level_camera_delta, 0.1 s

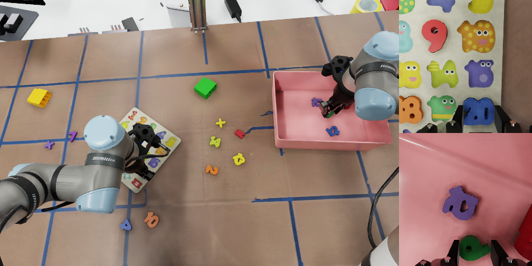R 392 791 417, -1 100 0, 95 0 30, 37. L -230 788 220, 0 100 0, 80 0 -60, 38. Camera 808, -6 91 41, 100 6 0

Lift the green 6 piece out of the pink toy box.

R500500500500500500463 L500500500500500500468
